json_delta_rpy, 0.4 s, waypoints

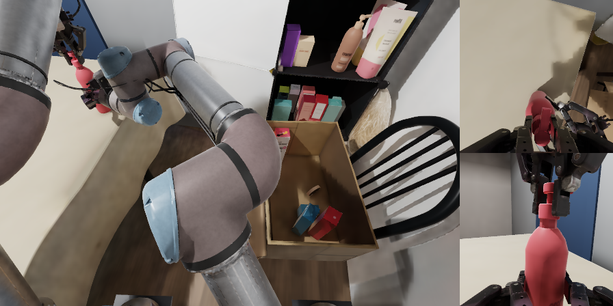R 655 473 96, 55 81 -18, 83 -56 0, 49. L 663 474 194, -4 2 -100, 11 -99 -2, 26. Camera 72 -12 559, 57 3 -82, 2 -100 -2

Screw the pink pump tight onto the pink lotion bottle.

{"right": {"position": {"x": -0.2, "y": 0.2, "z": 0.0}, "rotation": {"roll": 0.0, "pitch": 0.1, "yaw": 0.0}, "grip": 0.11}, "left": {"position": {"x": -0.2, "y": 0.0, "z": -2.9}, "rotation": {"roll": -0.1, "pitch": -0.3, "yaw": 0.1}, "grip": 0.00}}
